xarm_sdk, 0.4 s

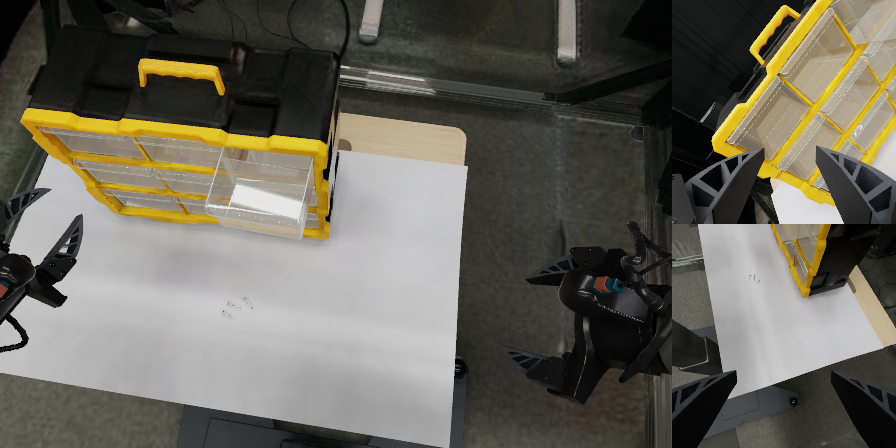R 270 -219 306, 19 51 -84, 96 -29 4, 80. L 318 348 273, 94 -14 -32, -33 -62 -71, 55. Camera 125 -34 844, 37 6 -93, 17 -99 0
right.set_servo_cartesian([270.1, -218.6, 306.3, 177.5, -32.7, 74.4])
right.set_gripper_position(850)
left.set_servo_cartesian([318.1, 347.7, 273.4, -114.4, -39.1, -82.4])
left.set_gripper_position(580)

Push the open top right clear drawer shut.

right.set_servo_cartesian([276.1, -136.9, 299.7, 175.2, -24.4, 98.6])
left.set_servo_cartesian([343.2, 308.9, 236.2, -101.4, -24.0, -94.1])
left.set_gripper_position(431)
